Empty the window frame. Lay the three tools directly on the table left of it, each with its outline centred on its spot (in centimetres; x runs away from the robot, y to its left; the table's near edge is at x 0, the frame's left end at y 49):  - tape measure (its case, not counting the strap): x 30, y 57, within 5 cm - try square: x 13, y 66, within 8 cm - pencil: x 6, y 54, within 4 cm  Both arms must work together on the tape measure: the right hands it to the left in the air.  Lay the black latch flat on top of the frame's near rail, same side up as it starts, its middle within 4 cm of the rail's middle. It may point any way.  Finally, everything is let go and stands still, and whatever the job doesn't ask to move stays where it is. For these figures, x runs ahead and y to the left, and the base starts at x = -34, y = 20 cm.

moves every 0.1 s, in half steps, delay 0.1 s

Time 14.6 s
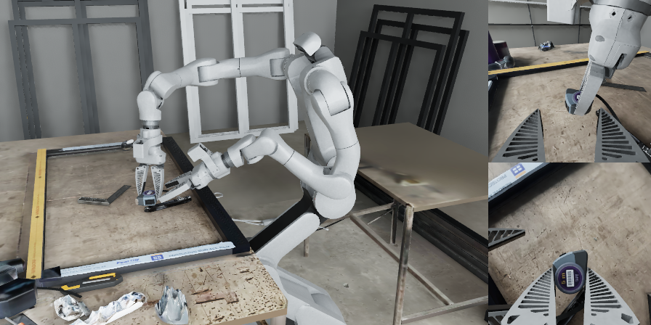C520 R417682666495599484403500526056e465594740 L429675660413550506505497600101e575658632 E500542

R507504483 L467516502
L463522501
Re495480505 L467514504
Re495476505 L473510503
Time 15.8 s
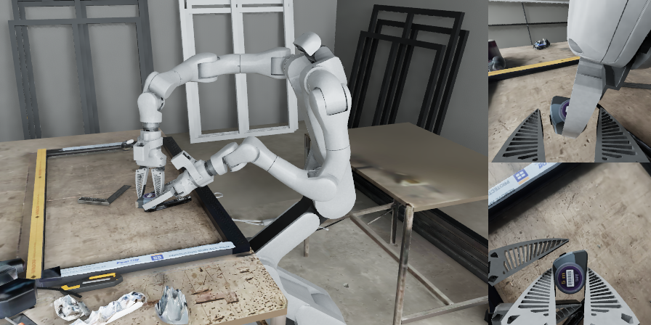C520 R418682662495599484403499526056e464589736 L416682661414550506507500600101e564658630 E500542

R502502502e497474506 L491504502
Re495470505 L492502501
R491490496 L492502501
L494500501500502500460
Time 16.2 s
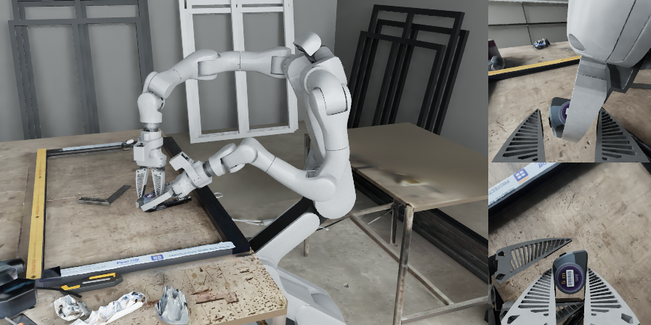C520 R418682662495599484403500526056e464586737 L414683661414550506507500600101e563658630 E500542

R502504502 L496498501500502500460
R502504502 L498500500500500500460
L499500504500500500460
L499498504502500500460
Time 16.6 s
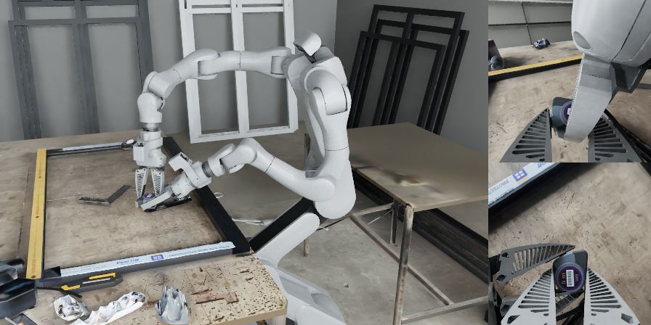C520 R417683662495599484403499526056e464585737 L414683661414551506508500600070e562658629 E500542

L497498504502500500460
L497498504
hold
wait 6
R502500498500498500523
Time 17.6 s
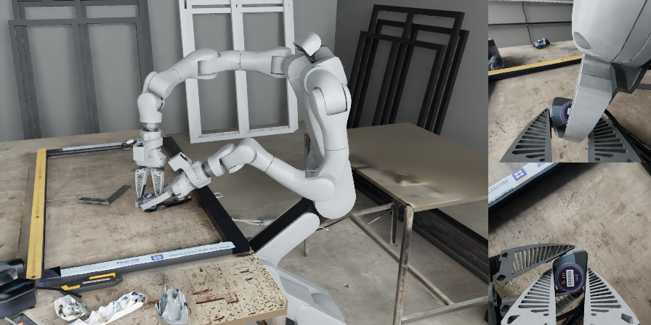C520 R417683662495599484403499526056e464585737 L414683661414551507507500600070e562658630 E500542

R502500498500498500523
R502500498500498500522
R502502502500500500505
hold
